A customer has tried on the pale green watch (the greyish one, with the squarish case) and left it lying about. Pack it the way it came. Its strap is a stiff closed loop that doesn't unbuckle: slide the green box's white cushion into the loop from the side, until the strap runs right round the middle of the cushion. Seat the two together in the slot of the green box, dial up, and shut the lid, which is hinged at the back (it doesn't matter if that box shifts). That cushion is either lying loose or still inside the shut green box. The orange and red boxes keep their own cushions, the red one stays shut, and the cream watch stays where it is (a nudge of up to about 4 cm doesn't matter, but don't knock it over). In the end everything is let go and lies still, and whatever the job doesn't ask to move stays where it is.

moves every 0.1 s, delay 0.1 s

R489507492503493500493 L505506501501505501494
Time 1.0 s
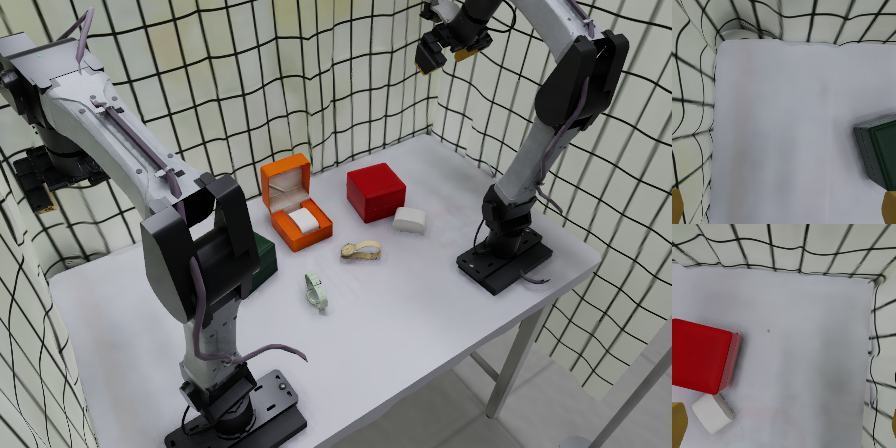C542 R555609489473588539580497561094 L412610389475589539581498558094

R478513484507487501493 L509513502502510502494
R481510483506488501500 L510509502502510503500
R481507479508486501493 L514505503504513504493
R477509480510484501493 L516505505506515505493
R482509482507486500500 L515504505505513504500
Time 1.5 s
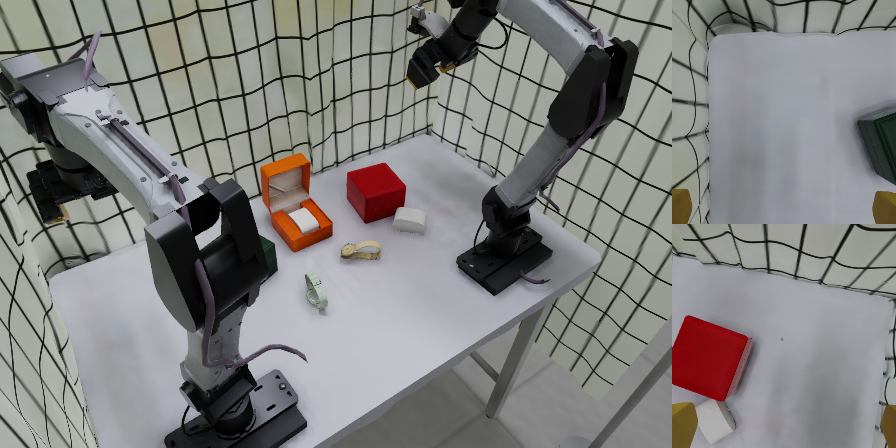C542 R547615485466585541571494571083 L413616388476589540585499552084

R482510481507486500493 L516505506505515504494
R477511481510483500493 L516507507506516504494
R482508483508486500500 L515504505505514503500
R482510482508486500493 L516504506505515503493
R477511481510484501493 L516506507506516504493
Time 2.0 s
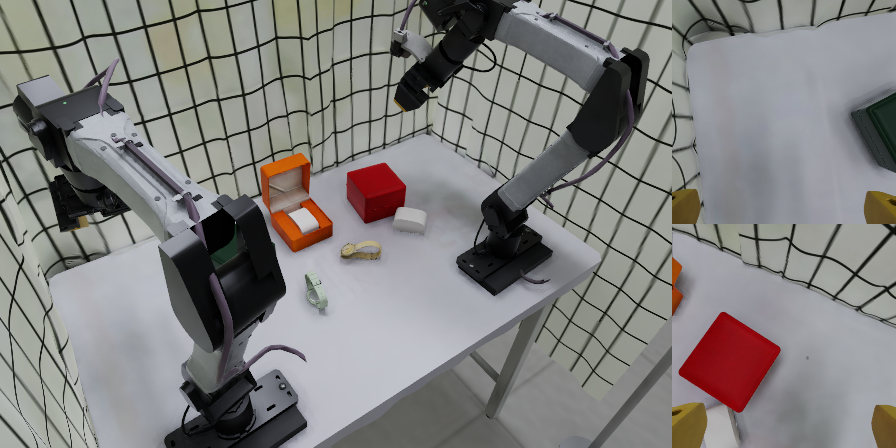C542 R538620477457581541555488583074 L417621389479587545591501541076

R483509483508487500500 L515505506505514503500
R483510482508486499493 L516505506505515503493
R478511482510484500493 L517507508506517504493
R483509484508487500500 L516505507505514504500
R482511483508486500493 L517506507506515504493
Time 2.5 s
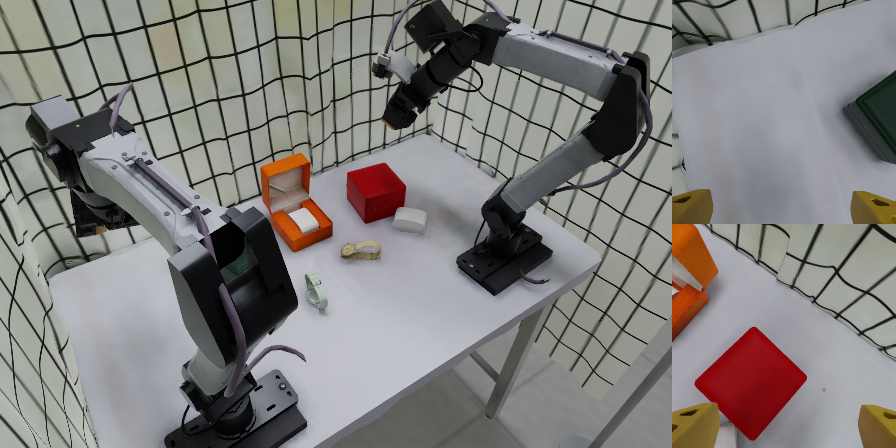C542 R528626470448576539538480590063 L421626389483585549596502528065

R477511481510484501493 L517507507507517505493
R483508484508487500500 L516505506505515503500
R483511483509486499493 L517506506505517503493
R478511482511484501493 L518509508506518504493
R483510484508486500500 L516507507506515504500
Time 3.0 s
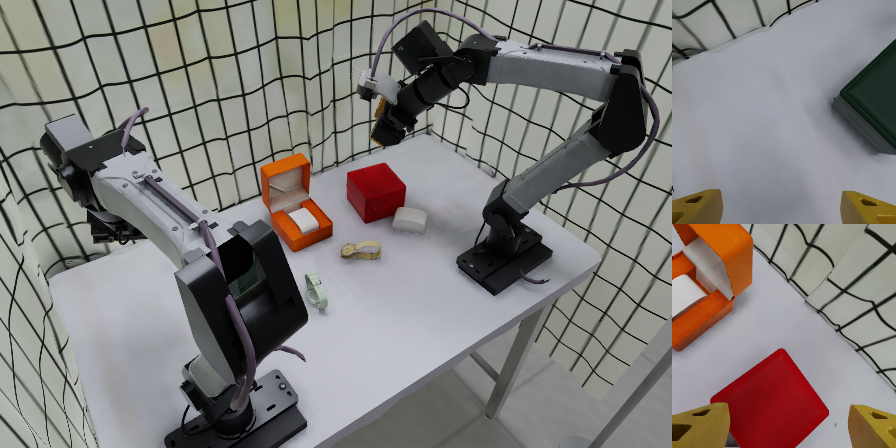C542 R519631463440572535521471593052 L425632390488583554599505514054

R483512483508485499493 L518507507506517504492
R476512481510483500493 L520508507507519505492
R481512483508486499500 L517506506506516503500
R482516482509485498493 L518507507506517503492
R477516481510483500493 L519508508507518504492
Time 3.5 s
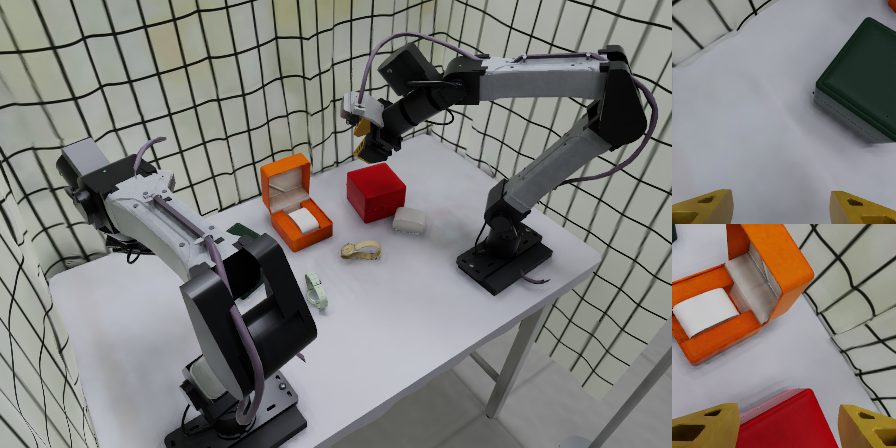C542 R510636456433568530503462593043 L430638391494582558600508499043

R482513484508486499500 L517506506506516503500
R482517482508485497493 L518506506507516504493
R476515479510483500493 L518507508508518505493
R481513482508485499500 L517505506506515503500
R483517480508484498493 L517506506506516503493
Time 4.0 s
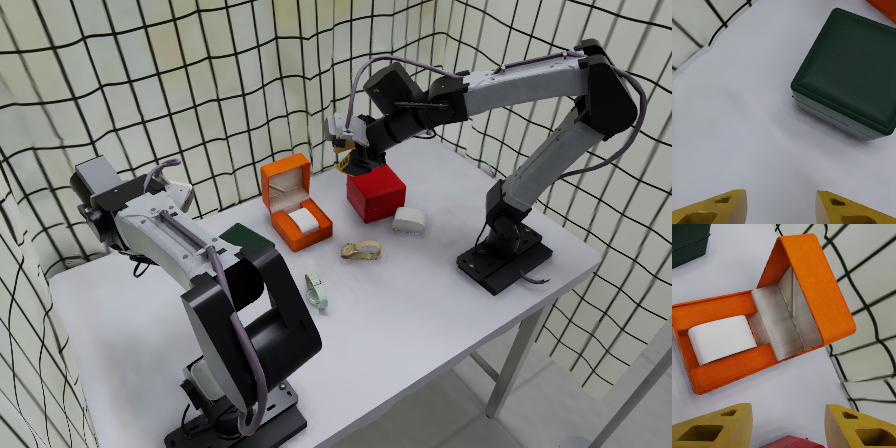C542 R500641450427564523487453587032 L435644392500579561598512483031

R477516478510482500493 L517507507507517504493
R481513480508485499500 L516505506506515503500
R482518478508483498493 L517505506506515503494
R477516476509481500493 L517506507507516503494
R482514479507484499500 L515504505506514502500
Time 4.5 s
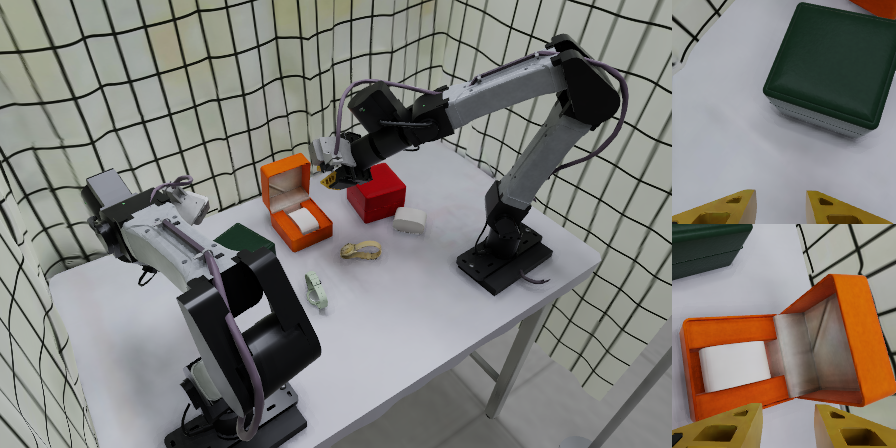C542 R492647444423561517473444578021 L438649393507578562594516470021

R482517477508482498492 L516505505506515503493
R476515475509480500493 L517506507507516503493
R481512477507483500500 L515505505506513502500
R481512477507483500495 L515505505506514502495
R478504478507483503495 L515504506507514502495
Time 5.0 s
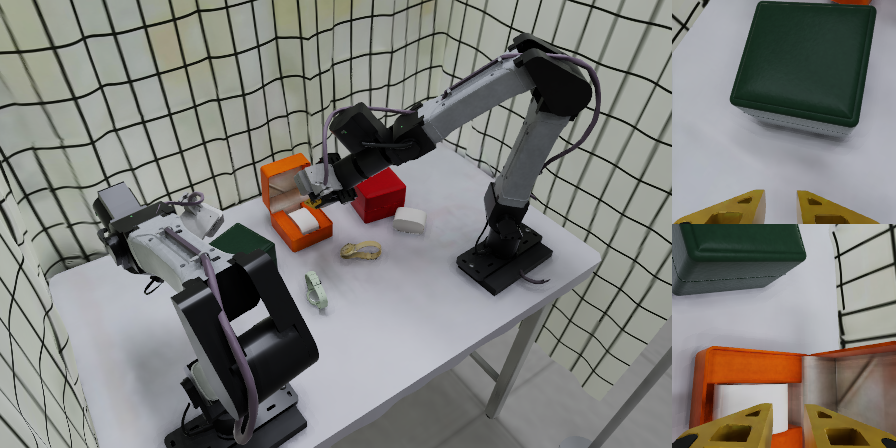C542 R484655437422562508457438566012 L442654393513577562589519458012

R477506478507483502500 L516506505506514502500
R482500482505487502500 L514502504505511501500
R481493484504488504492 L512501504505510501494
R480489485503489505492 L511501505506510501494
R480491485503489505500 L511502505505510501500
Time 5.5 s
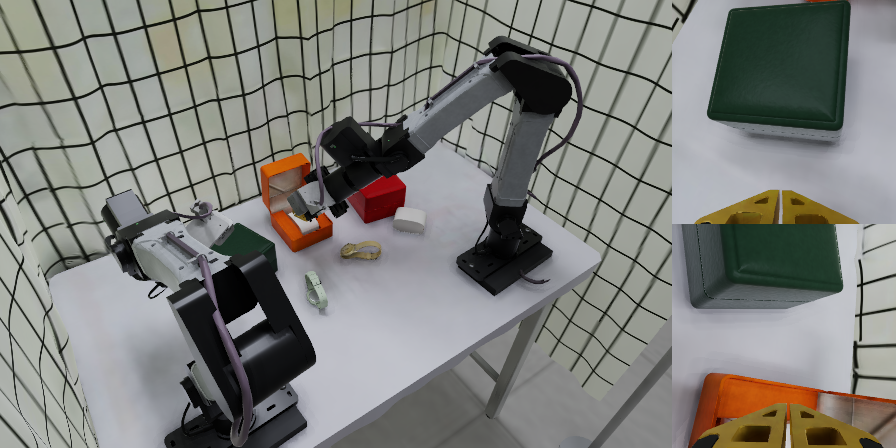C542 R480661433423563501448435555000 L445657394517576563584523450000

R482492485503490504500 L511501504505509500500
R483492486503491504500 L510500504505508500500
R483491487502491504500 L510500504504508500500
R483491488502492504500 L510500504504508500500
R484491487502492504500 L510500504504508499500
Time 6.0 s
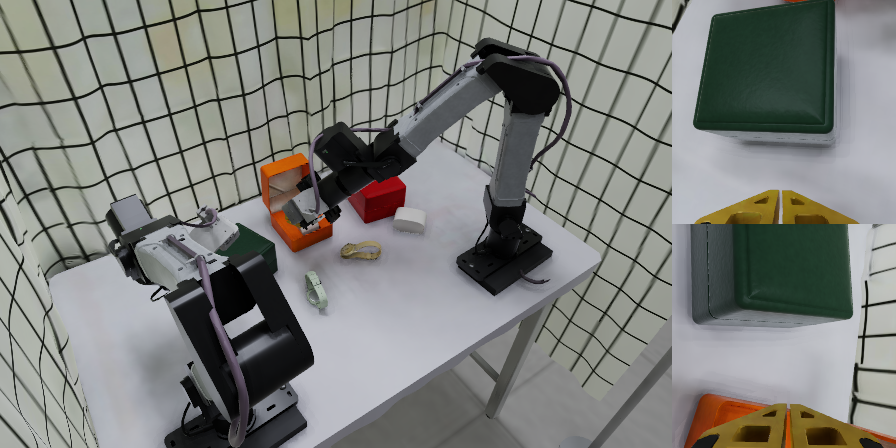C542 R476663430423563497444433548000 L447659394519575563580525446000

R485490488501493505500 L509499504504507499500
R488489490501494505500 L508498504504506499500
R489488492500495504500 L507497504504505499500
R490488492500496503500 L507497503504505499500
R490488493500496504500 L507496503504504499500
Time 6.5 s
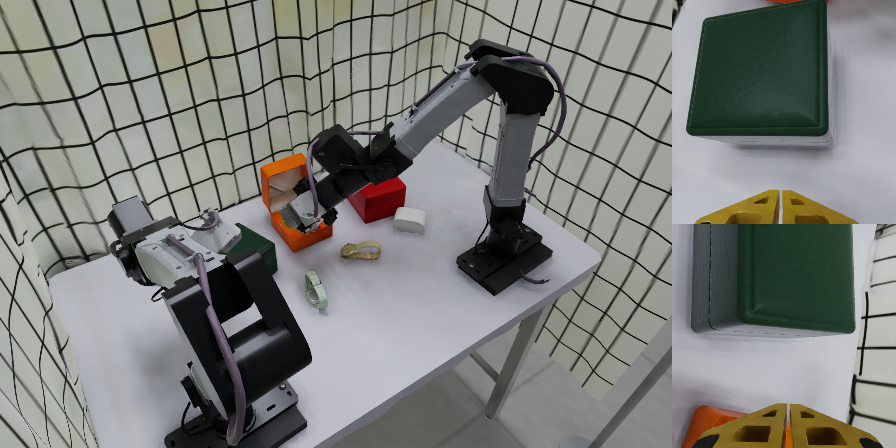C542 R475663429422563496443432545000 L447659394521575563578526444000

R491489493500496503500 L507496504504504499500
R494492494500497502500 L505496503503503499500
R496495495 L503497502502502499500
R498498498 L502498501
hold
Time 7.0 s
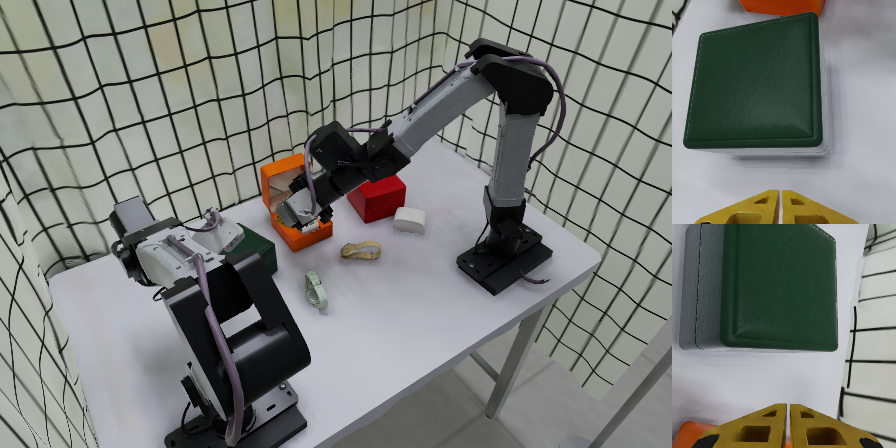C542 R472660427421560493443430543000 L449659395524573564577526442000

hold
hold
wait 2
R498510499500500501500 L498512503
R495520497500499502500 L497523506501500501500
R498521497 L500524502
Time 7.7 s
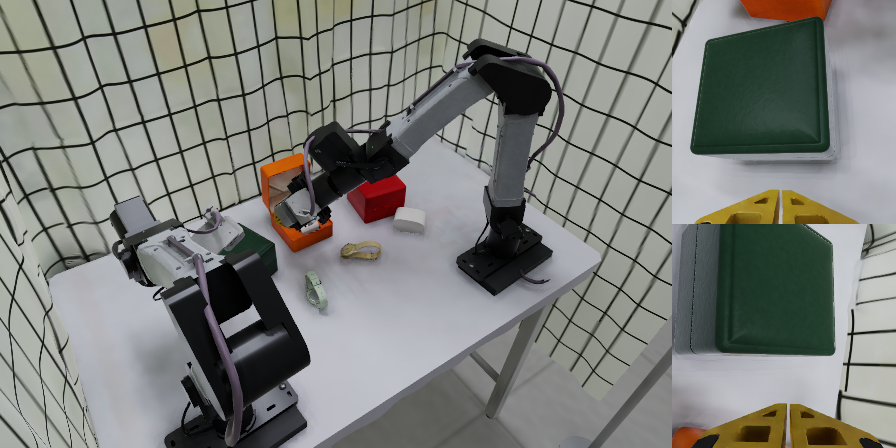C542 R470660427419558493445428543000 L448660396523571566576530442000

R504528495 L504525499496500497500
R506529494 L503523501497499498500
R508527495500499497500 L503520500497499498500
R510528496500500496500 L503518498496498497500
R508524496500500497500 L502516500497497498500
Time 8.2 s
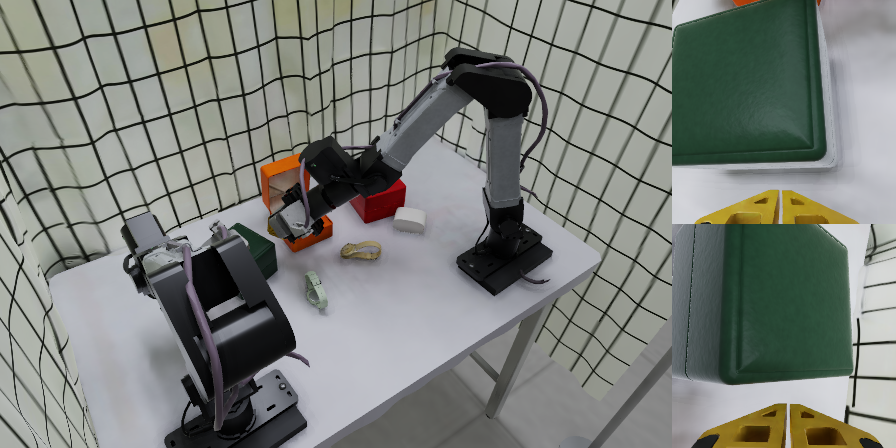C542 R468666425418556492446427542000 L449668398524571566574530440000

R508520497500500497500 L501513500497497498500
R509518498500501496500 L501511499496497498500
R508514498500501497500 L500508500496497499500
R506512496500501497500 L501507502496497499500
R504510495500501497500 L502506502496496499500
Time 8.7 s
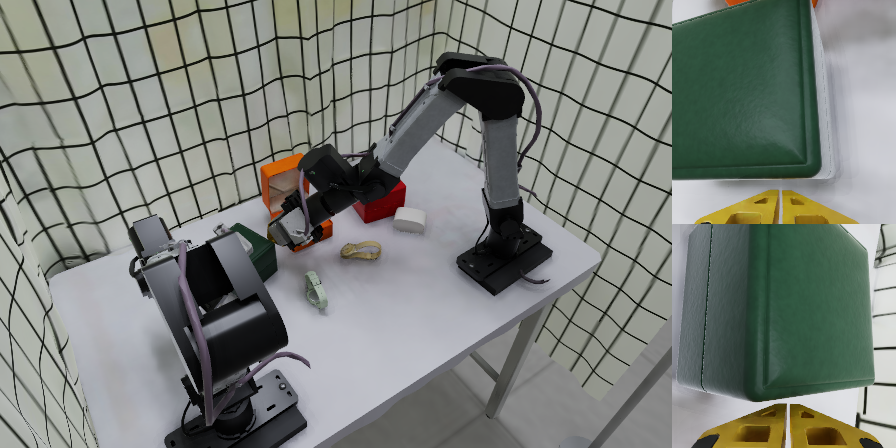C542 R467670424418557491445428541000 L451670399526570566574530440000

R504509497 L500506501496496499500
R502507496 L501506502496496500500
R500506493 L502506504497497499500
R498505490 L504505505497498499500
R498504489 L504504503498498498500
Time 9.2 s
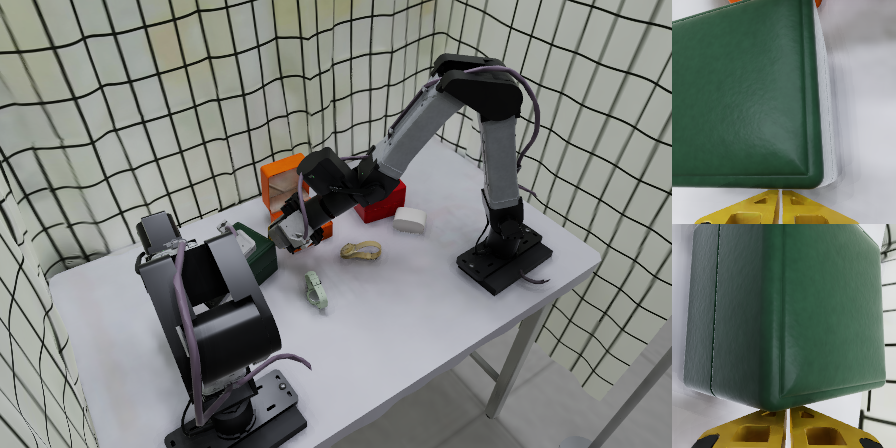C542 R467671424419558494445428541000 L451670401523572566575530441000

R498503488 L505504502498499498500
R499502487497498500500 L505503502498500497500
R499502486496498500500 L505503501499500497500
R499502486496498500500 L505502501499501497500
R499502486496497500500 L505502501499501497500
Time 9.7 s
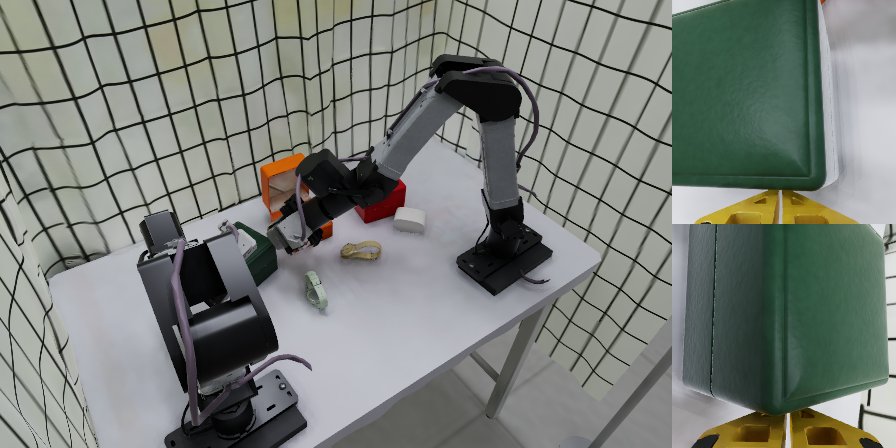C542 R467671425419559496445427541000 L451671401521573565576530442000

R499502487497497500500 L505502501499501497500
R499501487497496500500 L505502501
R499502487497496500500 L505502501
R499501487497496500500 L505502501
R499501487497496500500 L505502501
R499501487497496500500 L505501501
R499501487497496500500 L505501501
R499501487497496500500 L505501501
R500500488497496500500 L505500501
R500499488497496500500 L504499500
R499495488497496500500 L504495501
R499491489497496500500 L503491501
R497485490497496500500 L501485503
